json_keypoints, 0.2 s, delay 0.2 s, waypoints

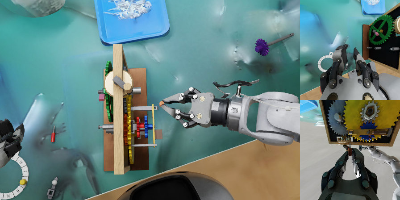R 336 -63 233, 45 84 -31, -88 47 0, 9. L 383 283 231, 55 -35 -76, -26 -93 25, 15. Camera 233 5 946, 17 -5 -98, -30 -96 0
{"right": {"points": [282.7, -163.9, 269.4, 349.1, -69.8, 232.5, 323.4, -56.2, 232.6]}, "left": {"points": [316.7, 325.7, 321.6, 378.2, 266.8, 235.3, 387.3, 299.5, 226.5]}}

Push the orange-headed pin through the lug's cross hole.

{"right": {"points": [283.9, -153.1, 253.6, 348.5, -56.4, 222.1, 331.1, -46.6, 222.9]}, "left": {"points": [316.9, 325.5, 322.5, 378.4, 266.4, 236.3, 387.6, 299.5, 227.4]}}
